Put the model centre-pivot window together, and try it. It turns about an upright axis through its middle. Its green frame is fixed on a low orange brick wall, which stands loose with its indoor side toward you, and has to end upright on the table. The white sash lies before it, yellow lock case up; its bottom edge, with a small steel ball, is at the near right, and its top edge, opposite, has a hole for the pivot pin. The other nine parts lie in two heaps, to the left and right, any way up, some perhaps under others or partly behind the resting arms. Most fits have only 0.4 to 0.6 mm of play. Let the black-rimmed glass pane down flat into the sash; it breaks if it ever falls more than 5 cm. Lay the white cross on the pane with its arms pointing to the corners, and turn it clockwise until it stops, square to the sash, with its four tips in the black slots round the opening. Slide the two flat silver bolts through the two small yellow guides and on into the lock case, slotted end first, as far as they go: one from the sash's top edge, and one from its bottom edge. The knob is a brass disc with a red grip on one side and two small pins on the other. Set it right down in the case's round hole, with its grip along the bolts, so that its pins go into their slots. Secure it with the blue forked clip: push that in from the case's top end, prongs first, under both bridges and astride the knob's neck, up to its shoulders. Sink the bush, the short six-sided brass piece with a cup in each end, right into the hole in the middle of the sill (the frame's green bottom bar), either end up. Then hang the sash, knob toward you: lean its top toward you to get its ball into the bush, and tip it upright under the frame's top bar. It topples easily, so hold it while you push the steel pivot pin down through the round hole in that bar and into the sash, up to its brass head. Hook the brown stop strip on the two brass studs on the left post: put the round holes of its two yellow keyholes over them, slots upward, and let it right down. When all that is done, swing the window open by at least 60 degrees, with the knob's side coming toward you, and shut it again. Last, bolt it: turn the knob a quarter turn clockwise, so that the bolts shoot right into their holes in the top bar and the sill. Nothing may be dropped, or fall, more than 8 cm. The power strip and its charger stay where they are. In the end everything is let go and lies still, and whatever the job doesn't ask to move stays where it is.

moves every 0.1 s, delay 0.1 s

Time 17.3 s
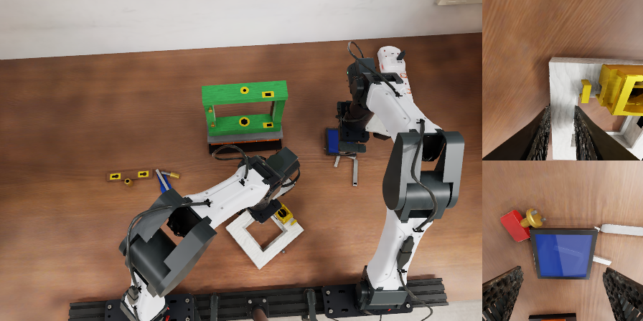C569 R569717351500600501494501400090 L509723303501600500564499423025

L474499497499469499500
L475499497499470500500
L475499497499470500500
L475499496499470499500
L475499496499470499500
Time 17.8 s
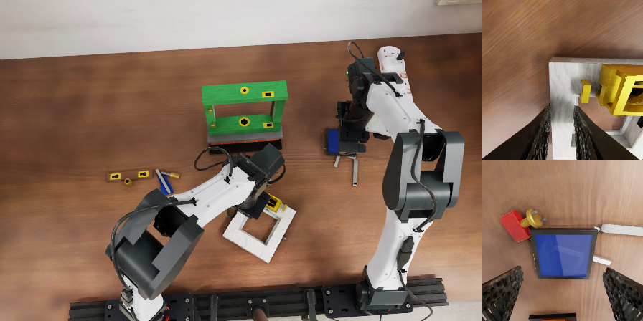C569 R569717351500600501494501400090 L502723304501600500588499452025

L475499496499470499500
L476499496499470499500
L476499496499470499500
L482499495500478499500
L488499494500486499500
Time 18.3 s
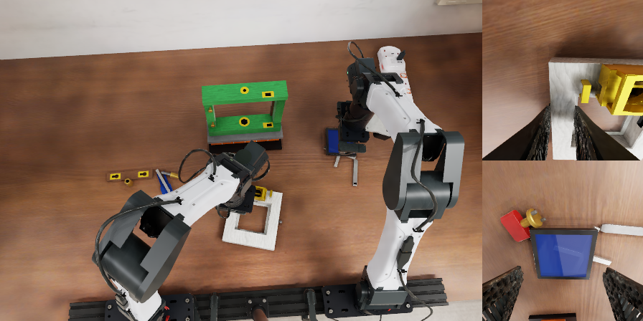C569 R569717351500600501494501400090 L494723305501600500599499484025

L492499493500492499524
L494499494500495499524
L494499494500496499514
L494499493499497499500
L495499495
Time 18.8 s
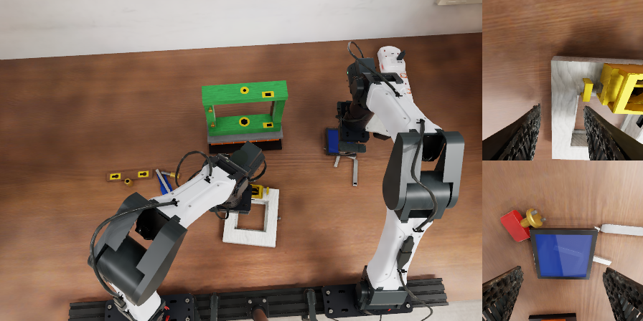C569 R569717351500600501494501400090 L493723304501600501600499492048

L496500497
L497493497
L498485497
L500479499
L502475503
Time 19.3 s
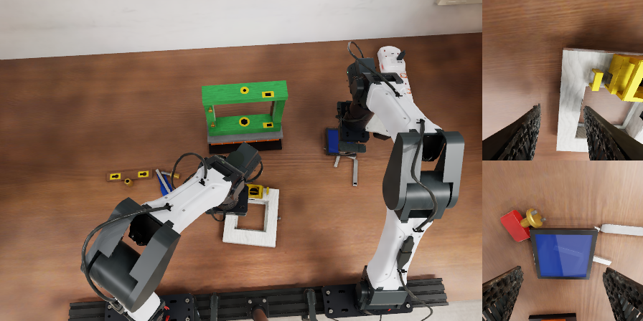C569 R569717351500600501494501400090 L491721303501600500600499494048

L505481507
L507486509502500498500
L506492508
L505494506
L506494507
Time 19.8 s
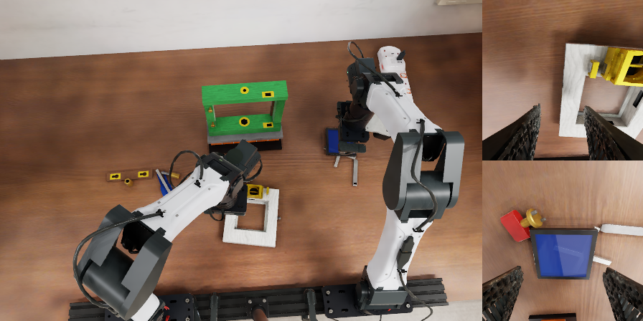C569 R569717351500600501494501400090 L490716302500600500600500494048

L506494507
L504496505
L502499502
hold
hold
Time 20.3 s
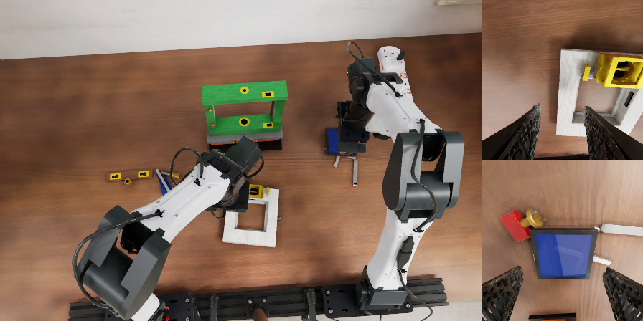C569 R569717351500600501494501400090 L492715304502600501600498494048

L500502500
L499503499
L499503499
R500506500 L499503499
R500510500499499500500 L499503499
R500514498 L499502499
R500515496
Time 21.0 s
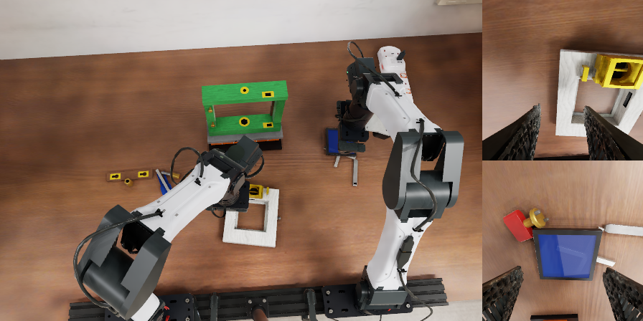C569 R569718352500600502494502400090 L492715304502600501600498494048

R500513495
R500514493497499499500
R500516491496499499500
R500517490496500499500
R500514490496500499500
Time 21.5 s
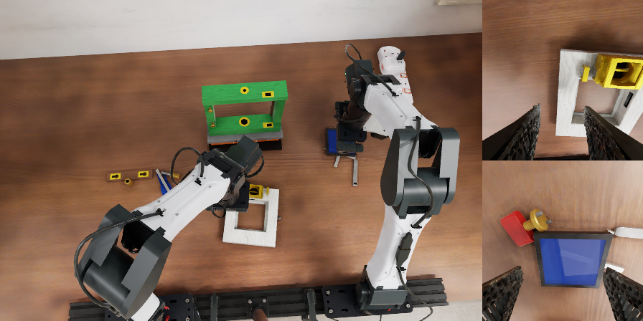C569 R569721354500600503494503400090 L492715304502600501600498494048

R500510491497500499500
R500508491
R500508491
R500507491497499499500
R500507491497499499500
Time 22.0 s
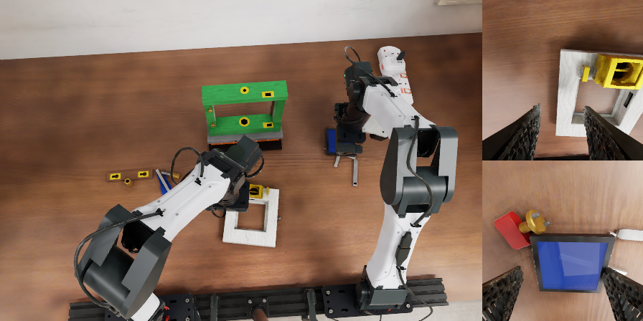C569 R569723353500600502494502400090 L492715304502600501600498494048

R500507491497499499500
R500506491
R500506492497500500500
R500506492497500500500
R500506492
R500506492497499499500
R500506492497499499500
R500506491497500500500
R500506492
R500494495499500500500
R500482498501499500500
R500480496500499500500
R500477495500500500500
R501478500
R501478505504500501500
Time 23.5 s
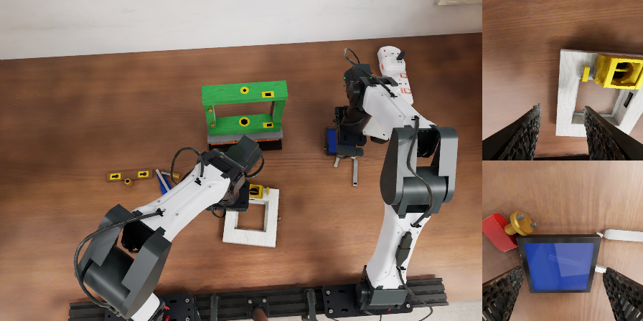C569 R569723350500600498494498400090 L492715304502600501600498494048

R501478506505500501500
R501478506505500501500
R500478507505500501500
R500478507505500501500
R500478507506500501500
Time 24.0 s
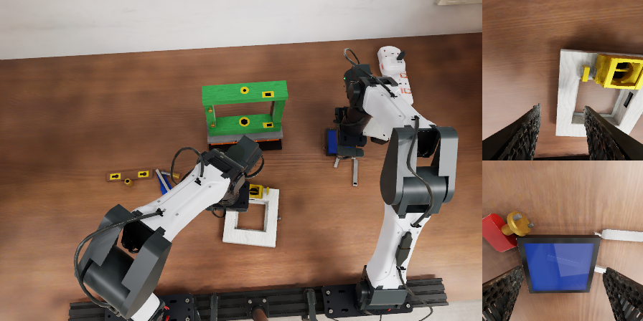C569 R569723349500600497494497400090 L492715304502600501600498494048

R500480509506500501500
R500486507504500501500
R499494505
R500500502
hold
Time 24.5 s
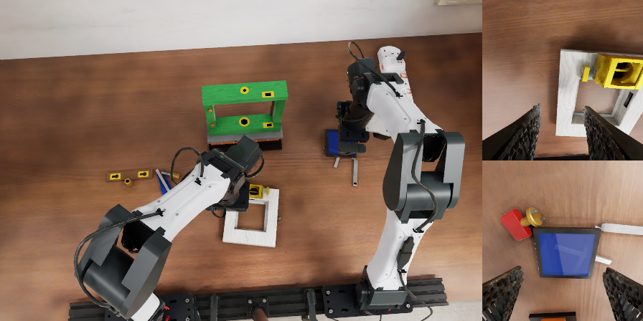C569 R569717351499600502494501400090 L492715304502600501600498494048

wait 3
R501502500
R501502500
R501502499
R501503499
R501503499
R500510494497500499500
R500516490496500499500
R499520487494500499500
R499524483492500498500
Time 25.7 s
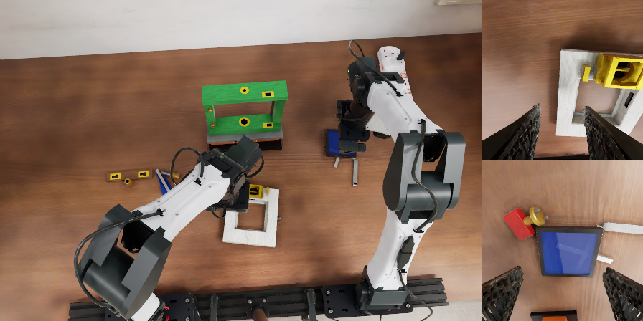C569 R569717352499600502494502400090 L492715304502600501600499494048

R499525483492500498500
R499525486494500498500
R500523491496500498500
R500520493497500498500
R500518494498500498500
